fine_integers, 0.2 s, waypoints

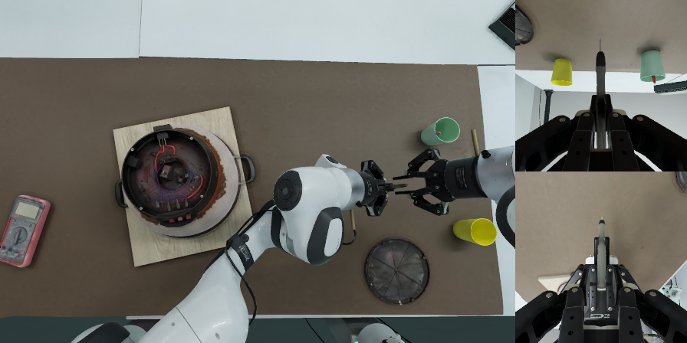R 504 -328 255, -3 42 -90, -100 -8 0, 30. L 502 -325 196, 6 -80 -59, 100 7 0, 11. Camera 458 10 879, 12 -2 -99, 0 -100 2
50354,-32768,25535,-20586,19087,4613,2962,50234,-32524,19587,15920,17103,-8049,1073

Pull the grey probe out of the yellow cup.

50166,-33159,26512,-20588,19074,4625,3996,50049,-32353,19761,15933,17084,-8052,0
